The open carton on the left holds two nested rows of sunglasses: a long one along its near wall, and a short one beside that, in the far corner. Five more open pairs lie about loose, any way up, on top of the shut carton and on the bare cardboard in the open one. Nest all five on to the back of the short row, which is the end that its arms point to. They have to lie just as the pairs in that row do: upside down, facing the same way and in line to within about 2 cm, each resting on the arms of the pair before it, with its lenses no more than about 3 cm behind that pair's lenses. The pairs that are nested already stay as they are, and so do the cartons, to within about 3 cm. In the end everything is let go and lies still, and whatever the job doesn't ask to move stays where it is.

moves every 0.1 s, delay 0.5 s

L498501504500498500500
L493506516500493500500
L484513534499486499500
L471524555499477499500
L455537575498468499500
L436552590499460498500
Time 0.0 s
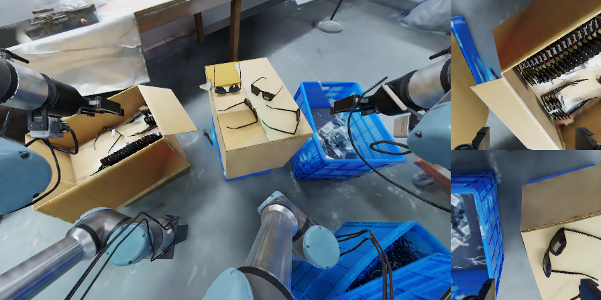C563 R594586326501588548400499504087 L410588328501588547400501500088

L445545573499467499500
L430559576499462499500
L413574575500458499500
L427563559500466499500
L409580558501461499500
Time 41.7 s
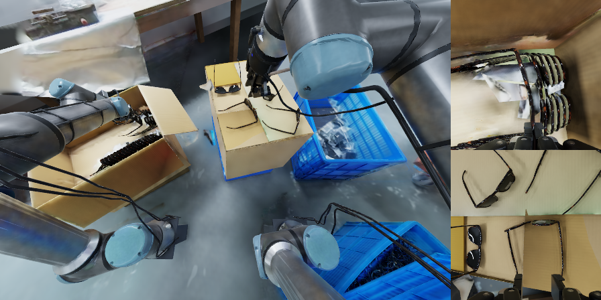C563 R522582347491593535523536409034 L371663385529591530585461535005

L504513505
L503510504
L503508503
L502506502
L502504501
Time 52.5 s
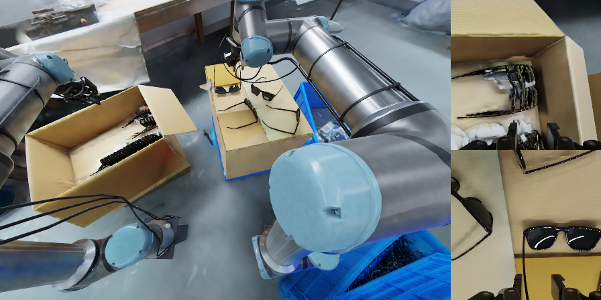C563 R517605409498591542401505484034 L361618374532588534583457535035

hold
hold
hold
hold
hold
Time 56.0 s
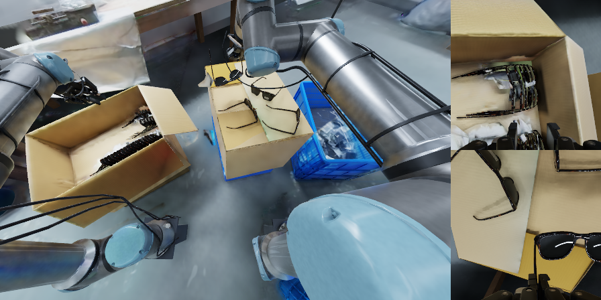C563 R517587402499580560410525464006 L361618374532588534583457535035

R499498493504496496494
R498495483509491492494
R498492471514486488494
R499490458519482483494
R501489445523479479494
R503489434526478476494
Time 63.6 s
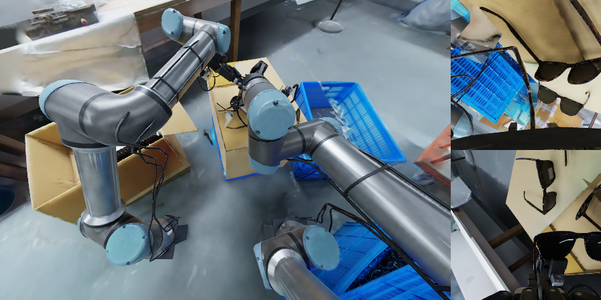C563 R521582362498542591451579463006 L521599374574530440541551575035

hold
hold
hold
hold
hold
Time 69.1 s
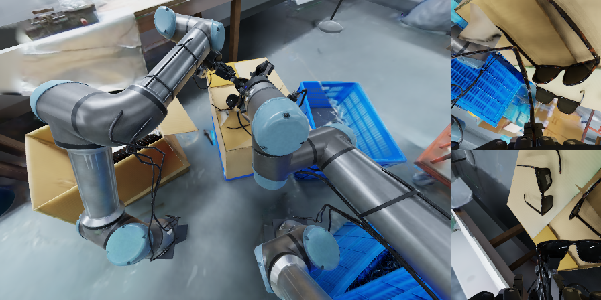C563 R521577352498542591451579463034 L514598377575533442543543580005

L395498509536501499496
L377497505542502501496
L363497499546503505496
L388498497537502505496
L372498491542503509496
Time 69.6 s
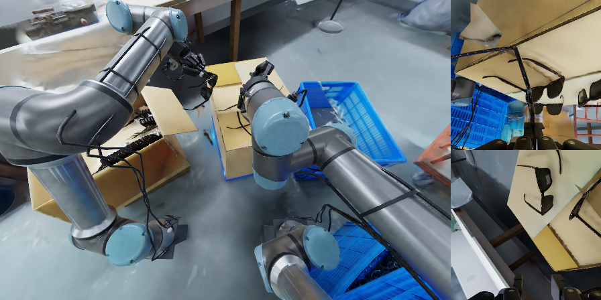C563 R521577352498542591451579463034 L482597384579546458544505589005

L361498483544504513496
L388498484535503511496
L376497476538504515496
L371496468538504519496
L397497472530503516496
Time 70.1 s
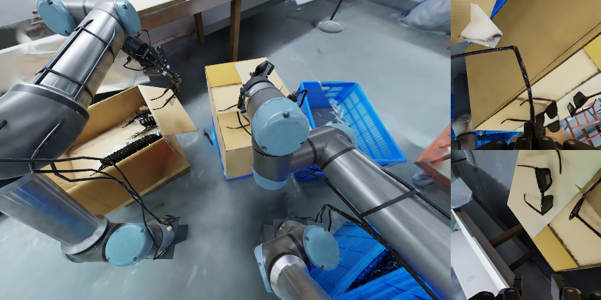C563 R521577352498542591451579463034 L445596385577560481546467582005

L390496464530504520496
L389496458529504523496
L386495452529504526496
L390494448527504527496
L402494449523504525496
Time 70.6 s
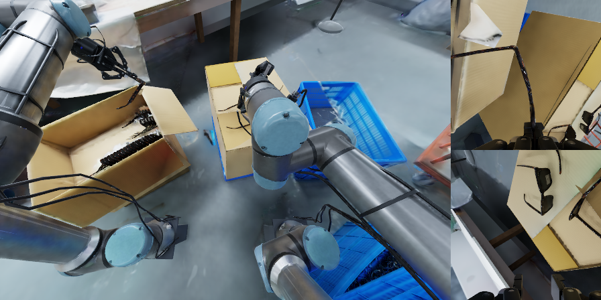C563 R521577352498542591451579463034 L411595381569572503554445564005

L420494455517503522496
L442496465512502516496
L463497477507501511496
L479499486504501506496
L489500493502500503496
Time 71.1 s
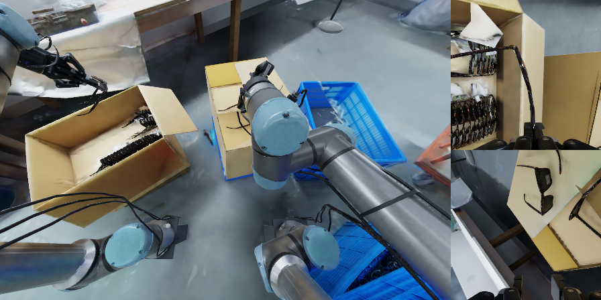C563 R521577352498542591451579463034 L377593369552581526569442543005

L495500496
L498501498
hold
hold
hold
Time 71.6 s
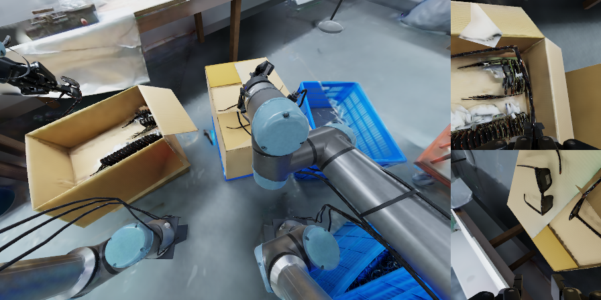C563 R521577352498542591451579463034 L357592358537585537580450533005

hold
hold
hold
L500505504
L499521513
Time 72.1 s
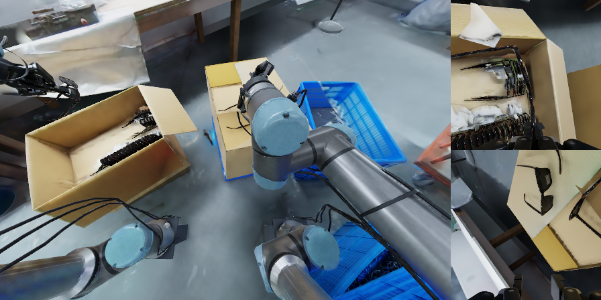C563 R521577352498542591451579463034 L356592357536585538581451533005

L498546527
L499575540499501500496
L502602550
L507624553
L507602541
L513610537
L518614531499500501496
L523621527
L526619520
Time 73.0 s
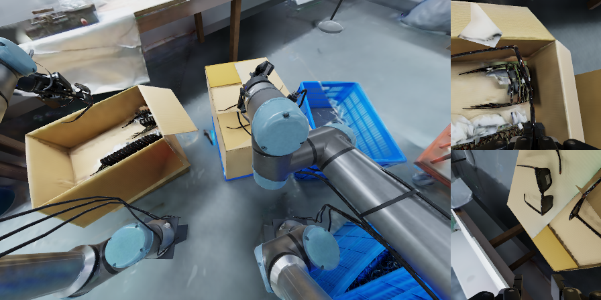C563 R521577352498542591451579463034 L356604364536585538581451533005

L526605513
L522580507
L515553503
L509531501
L505516500
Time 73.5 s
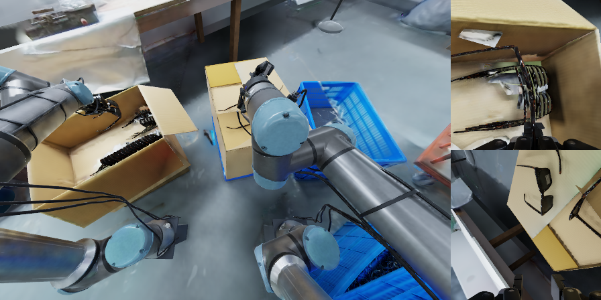C563 R521577352498542591451579463034 L359638377536586537581451533005

L503508500
L501504500
hold
hold
L499497500
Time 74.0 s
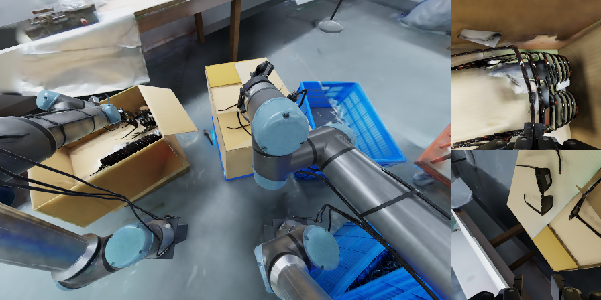C563 R521577352498542591451579463034 L365664380536586537581452533005

L499497500
L499497500
L499497501
L499497501
L500498501
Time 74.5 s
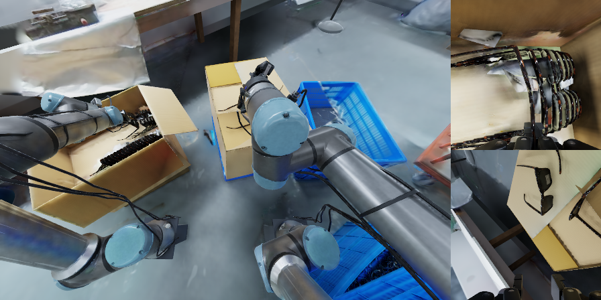C563 R521577352498542591451579463034 L366666380536586537581452533005

hold
hold
hold
hold
L501504501
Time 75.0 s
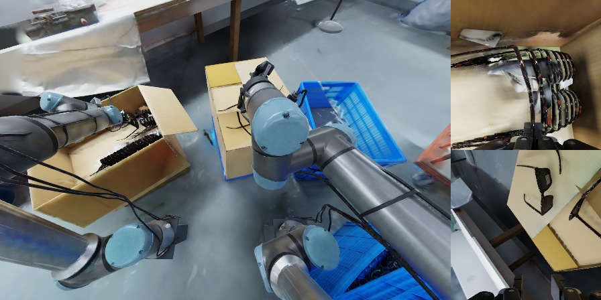C563 R521577352498542591451579463034 L366666380536586536581452533005

L502506501
L503509502
L504512502500500499496
L505514503
L506515503
L506515504
L506514503
L505512503
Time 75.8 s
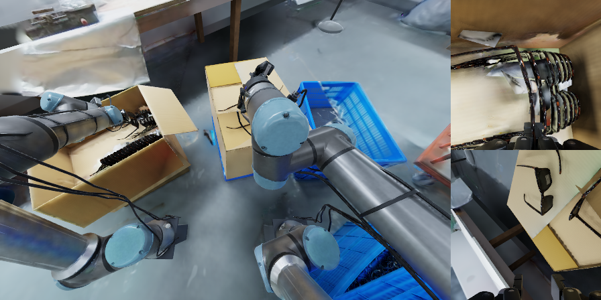C563 R521577352498542591451579463034 L366666380536586537581452533005

L504510502
L503508501
L502506500
L501505500
L501504499
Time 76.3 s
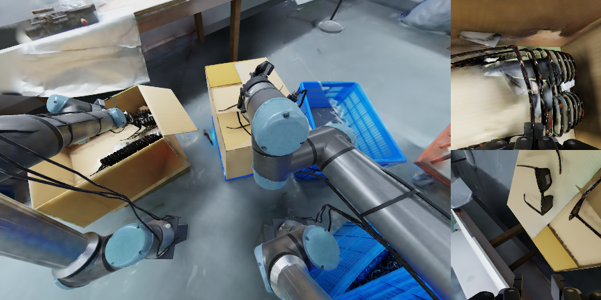C563 R521577352498542591451579463034 L367669382536585537581451533005

L500503499500500500514
L500503499500500500506
L500502499500500500506
L500501500500500500506
hold
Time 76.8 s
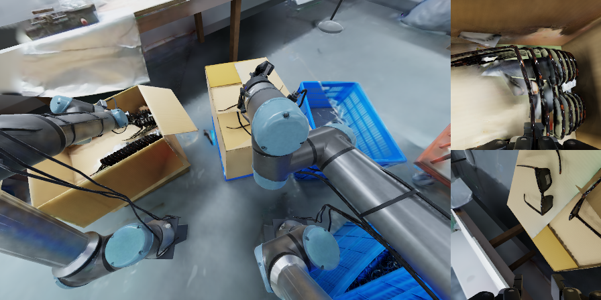C563 R521577352498542591451579463034 L368671382536585537581451533005

hold
hold
hold
hold
hold
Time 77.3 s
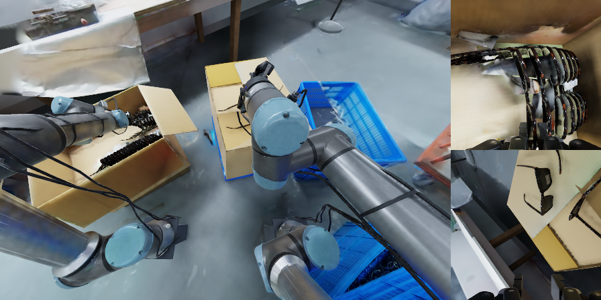C563 R521577352498542591451579463034 L368672382536585537581451533012

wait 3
L499498499
L498496498
L497493497
L495489496
L494486494
L493483493
L493482492
L492481492
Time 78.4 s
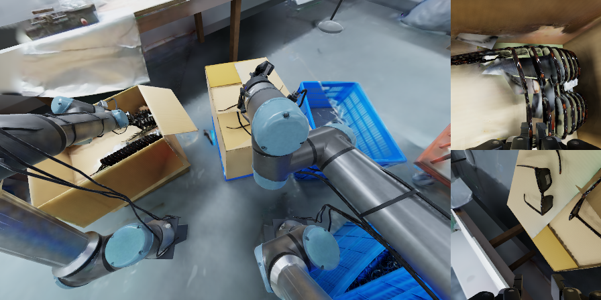C563 R521577352498542591451579463034 L368672382536585537581451533011

L494479494
L496478496
L498477498500500500524
L499477499500500500524
L499482499500500500524
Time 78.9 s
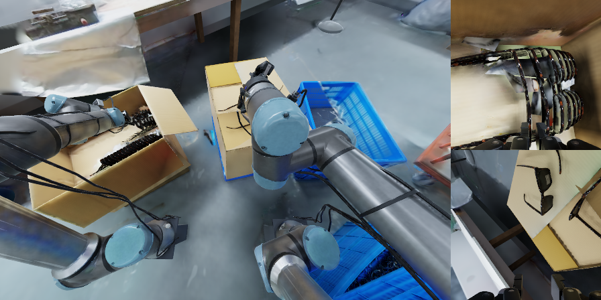C563 R521577352498542591451579463034 L366668380536585537581451533011

L499487499500500500524
L499493500500500500514
L500496500
L500498500
hold
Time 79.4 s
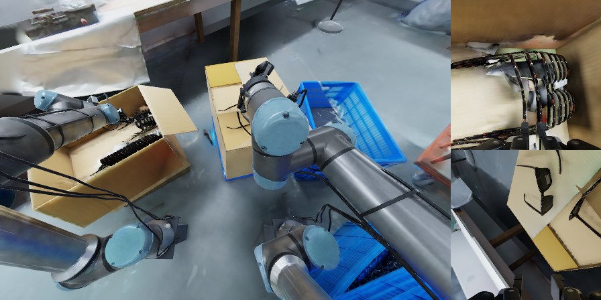C563 R521577352498542591451579463034 L365662379536585537581451533011

L497490499
L490466497501500499500
L481433491
L475400482502500497500
L473377473502500497500
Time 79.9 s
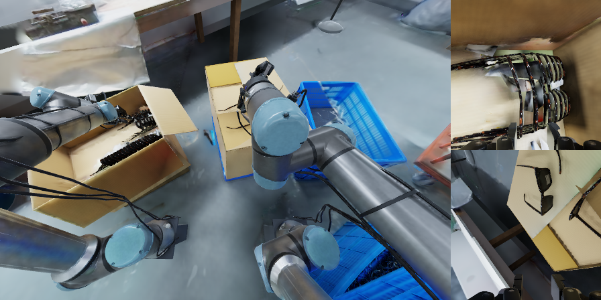C563 R521577352498542591451579463034 L365659379536586537581451533035

L479399475501500497500
L483402471501500498500
L489423474
L493446481
L496466487
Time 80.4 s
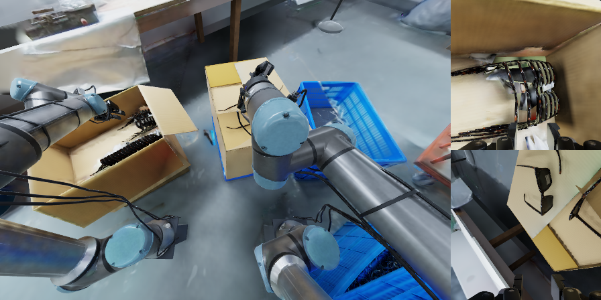C563 R521577352498542591451579463034 L361646377537585538580450532035

L498482493
L499491497
L500496499
hold
hold
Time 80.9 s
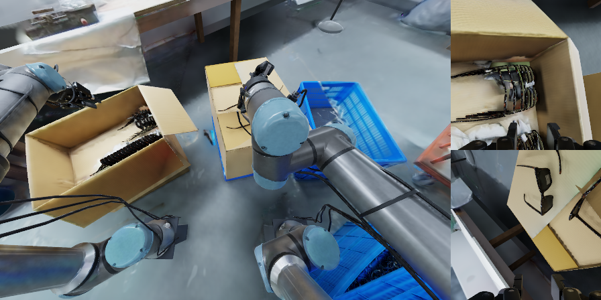C563 R521577352498542591451579463034 L356618370539584538579448532035

hold
hold
hold
hold
hold
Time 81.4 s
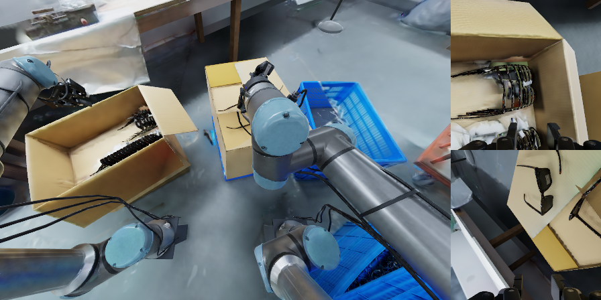C563 R521577352498542591451579463034 L356615368539584539579448532035

L500502500
L500502499
hold
hold
hold
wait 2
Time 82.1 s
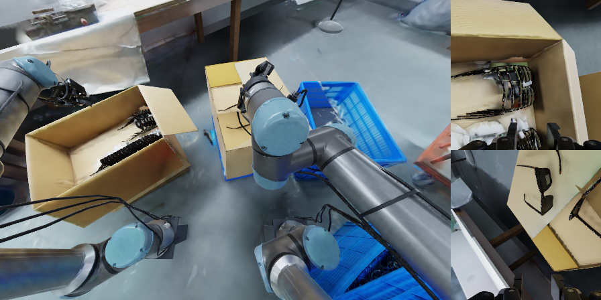C563 R521577352498542591451579463034 L356615369539584539579448532035

R500501503
R500503510497501500500
R500507521493501500500
R500513535487501500500
R502519548482501500500
R505525559477502501500
R510531567473503503500
R515536571469504504500
R521540572467505506500
R527543570465506508500
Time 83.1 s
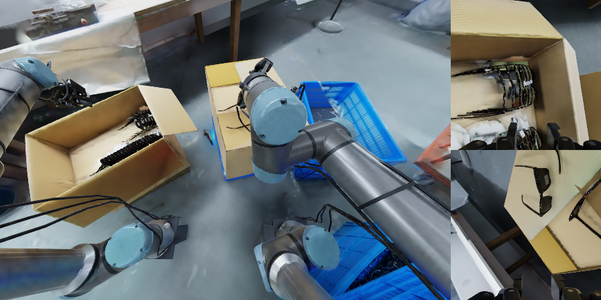C563 R521578357499546589451577459034 L356615368539584538579448532035

R533544566464507510500
R537544560464508512500
R540543553464509514500
R541540545466510514500
R540536537468510515500
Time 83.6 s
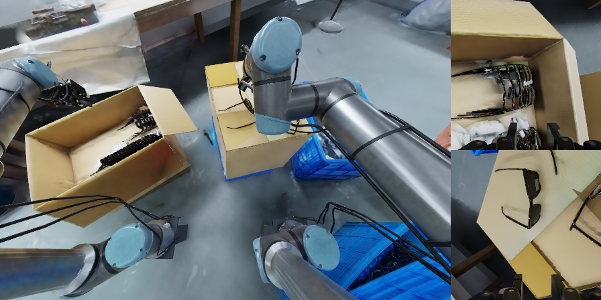C563 R524587376499569572448561441034 L356615368539584538579448532035

R537531530472510514500
R533526523476509513500
R528521517480508511500
R521515512485506508500
R514510507490504505500
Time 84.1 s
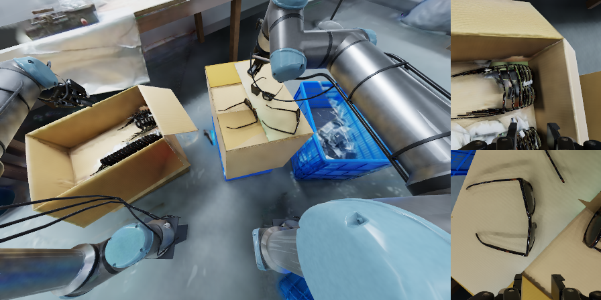C563 R534600394494590542437530428034 L356615368539584539579448532035

R508506504494502503500
R504504502497501502500
R502502501
R501502501
hold
